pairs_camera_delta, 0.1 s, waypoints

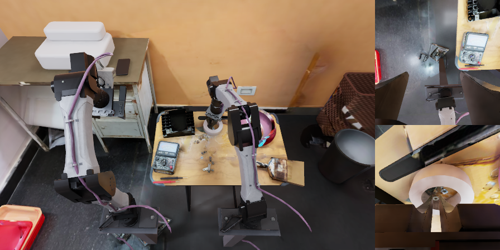R 117 0 1067, 1 51 86, 87 42 -26, 10. L -266 -35 754, 5 10 99, 100 3 -5, 87. Camera 905, -3 -57 -82

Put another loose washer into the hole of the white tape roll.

R: position x=+6 y=+1 z=+0 rotation rx=-0.1 ry=+1.6 rz=+2.6 grip=-10 | L: position x=+0 y=+0 z=+0 rotation rx=+0.1 ry=+0.0 rz=+0.0
